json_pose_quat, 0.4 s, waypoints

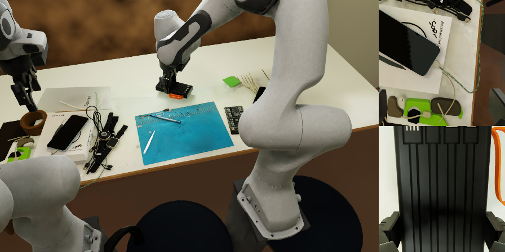R 566 -122 41, -2 0 -100, -79 61 2, 65. L 319 312 304, -4 2 -100, -100 1 5, 85. Camera -337 37 849, 62 -17 -76, -26 -96 0
{"right": {"position": [0.566, -0.122, 0.041], "rotation": [0.010, 0.440, -0.898, -0.005], "gripper": 0.065}, "left": {"position": [0.319, 0.312, 0.304], "rotation": [0.009, 0.704, -0.710, -0.023], "gripper": 0.085}}

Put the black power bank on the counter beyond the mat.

{"right": {"position": [0.578, -0.115, 0.023], "rotation": [0.001, 0.438, -0.899, 0.001], "gripper": 0.025}}
